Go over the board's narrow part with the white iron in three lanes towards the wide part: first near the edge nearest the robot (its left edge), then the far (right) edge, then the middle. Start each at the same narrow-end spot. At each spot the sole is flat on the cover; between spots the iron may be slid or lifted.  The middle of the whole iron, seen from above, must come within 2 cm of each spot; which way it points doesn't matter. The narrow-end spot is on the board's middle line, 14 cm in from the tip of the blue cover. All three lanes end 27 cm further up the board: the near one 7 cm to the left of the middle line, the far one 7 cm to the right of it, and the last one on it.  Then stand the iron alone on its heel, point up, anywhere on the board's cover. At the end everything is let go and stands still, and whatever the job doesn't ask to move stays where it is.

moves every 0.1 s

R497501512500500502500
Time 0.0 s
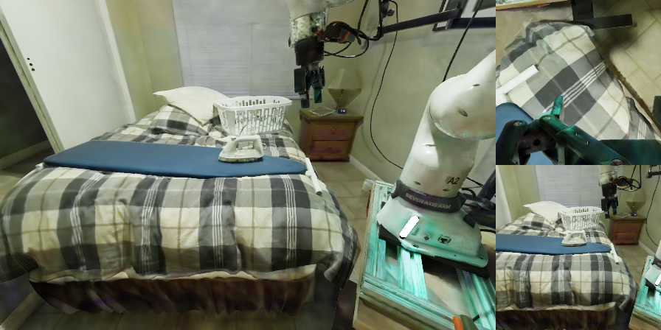C528 R547533401518598488436502423088e630443341

R494502524500500503500
R488505549500501506500
R483506570501502508500
R477509594501504510500
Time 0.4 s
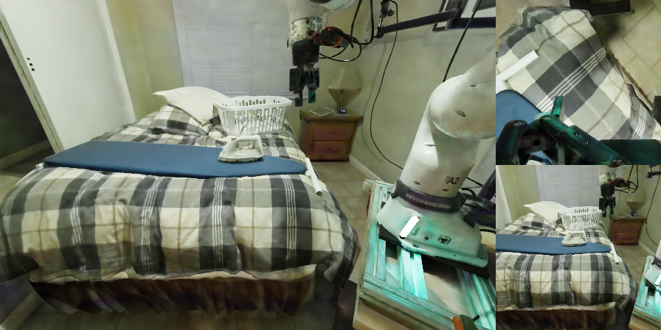C528 R544534412510599489435498424088e626441346

R473511608501505510500
R467515618500508511500
R462517623499512511500
R455520622498517511500
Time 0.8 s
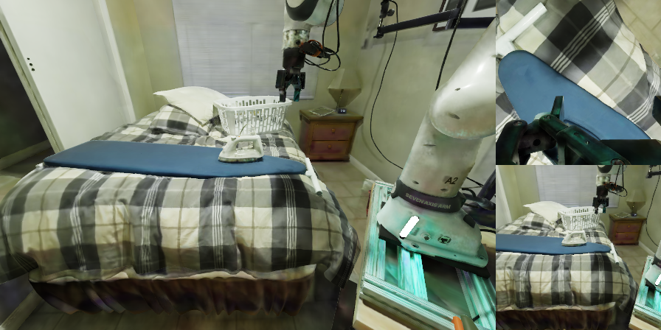C528 R536538444496599490428490431088e611440361

R451522621498522511500
R447524614496529510500
R446525607495534509500
R445525595492542507500
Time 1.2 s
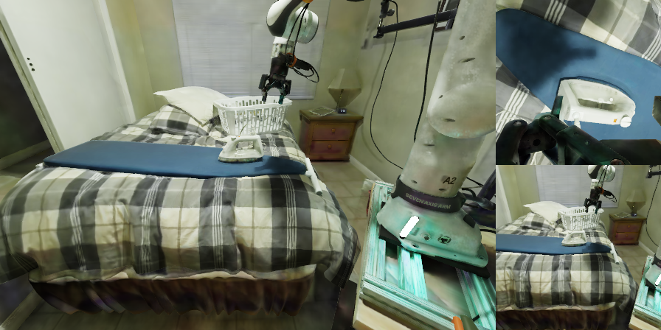C528 R523545475482598490413479456088e592445381

R445525585490548506500
R445524569488554504500
R447524557485558502500
R449522541483562500500
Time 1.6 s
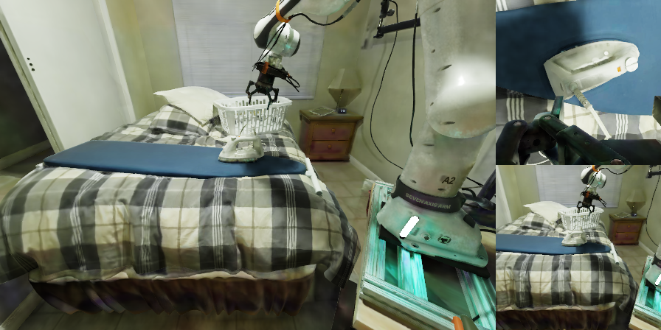C528 R509553492472596490404473511088e579457395

R452521530481564499500
R456519518481564498500
R458517509481563497500
R463515502482558497500
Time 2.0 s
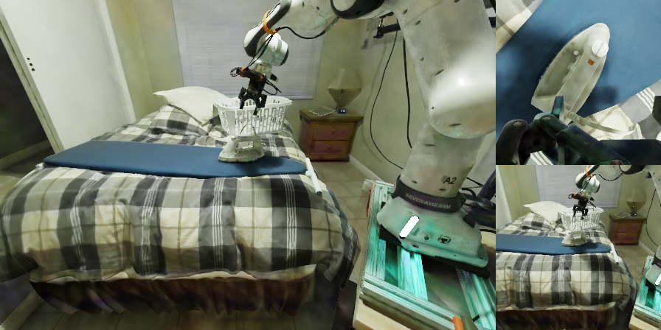C528 R496560496468594490431484570088e571464400

R468513497483554497500
R476509497486544497500
R482506497489535498500
R489502501493523499500
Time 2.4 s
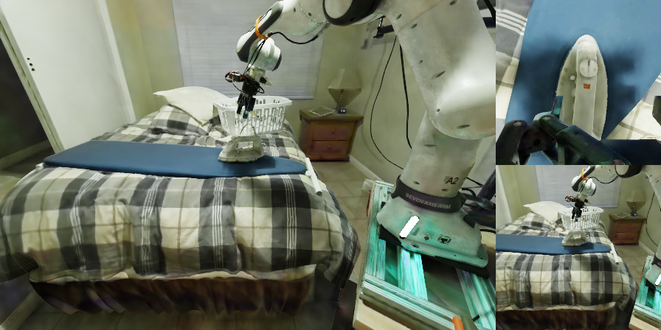C528 R489564493468594490466498594088e567467399

R493499503496513500500
R496498505499507500500
R497498505500504501500
R497498505500503501500
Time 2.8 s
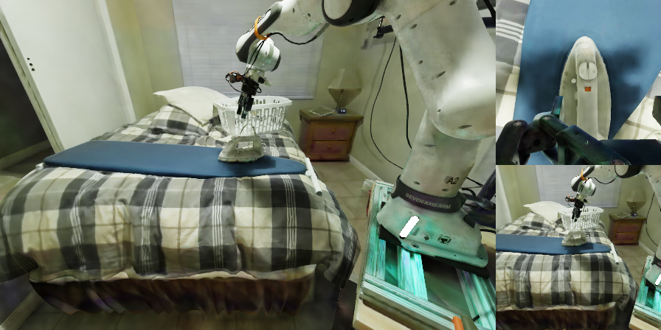C528 R489564493468594490472500596088e566467399

R497498504500503501500
R497498504
R497499502
R498500501
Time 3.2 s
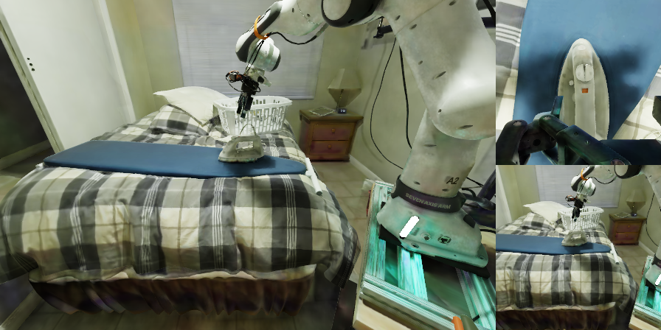C528 R488563494467594491474500597088e566467399

hold
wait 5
R499504498
R497509495
R494522491
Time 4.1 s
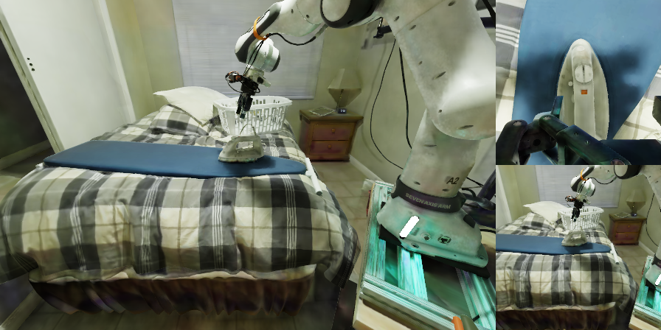C528 R488564494467594491475500597088e565468399

R491534486
R486549483500498500500
R483560481
R480567482500497500500
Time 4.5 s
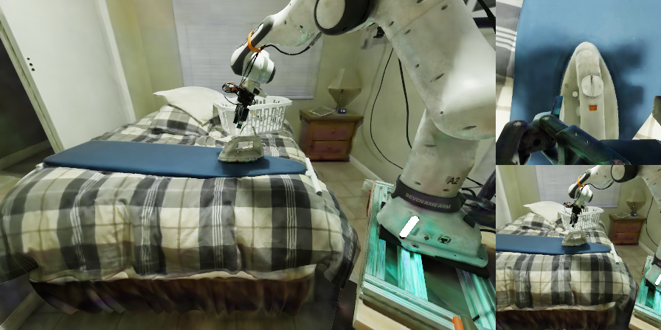C528 R483578490468594491475500597088e561472400

R479570485500497501500
R481560489500497501500
R483549493500497501500
R488528498500497501500
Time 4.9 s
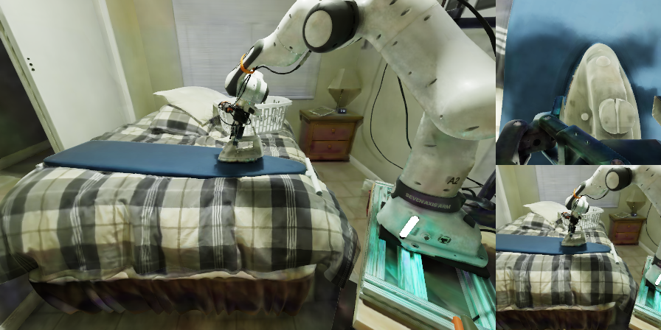C528 R479597486469595491474501597088e556481402

R491511500501497502500
R494500501501498502500
R496496500500498502500
R497496499500498502500
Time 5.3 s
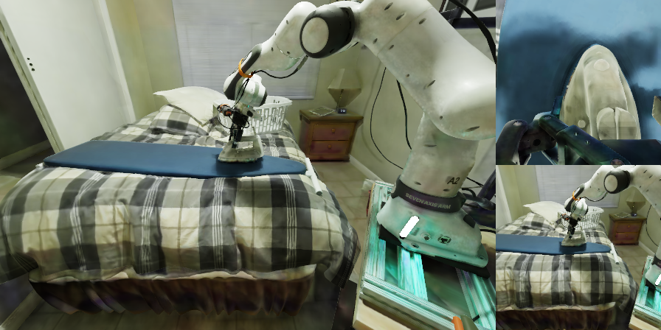C528 R477599487469595491474500597088e555483403

R498497498500498502500
R498498498
R499498498
R500498499
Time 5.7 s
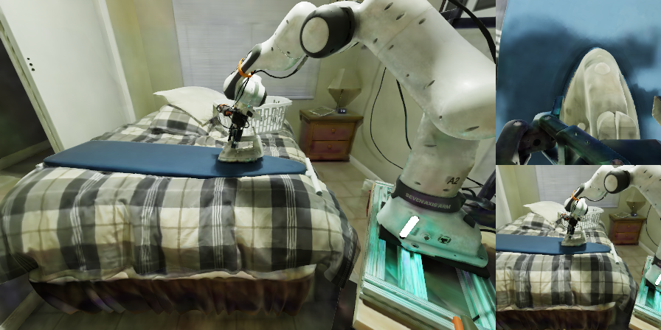C528 R477599487468594491472500596088e555483403

R501498500
R501498499
R501498499
R501498498
